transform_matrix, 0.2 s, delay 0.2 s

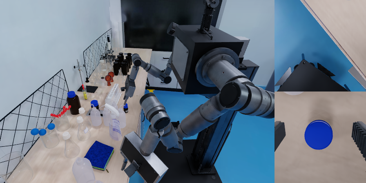R 455 -211 108, 30 3 -95, 7 -100 0, 55. L 411 397 213, 27 -1 -96, 63 -76 18, 92. Base. Camera 403 694 806, -4 -82 -56, -100 4 0
right matrix: 0.950 0.073 0.302 0.455 0.069 -0.997 0.025 -0.211 0.303 -0.003 -0.953 0.108; gripper: 0.055
left matrix: 0.732 0.626 0.269 0.411 0.652 -0.758 -0.013 0.397 0.195 0.185 -0.963 0.213; gripper: 0.092
base: 0.000 0.000 0.000

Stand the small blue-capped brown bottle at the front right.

right matrix: 0.953 0.072 0.294 0.453 0.068 -0.997 0.023 -0.212 0.295 -0.002 -0.955 0.063; gripper: 0.014
left matrix: 0.732 0.626 0.269 0.411 0.652 -0.758 -0.013 0.397 0.196 0.184 -0.963 0.213
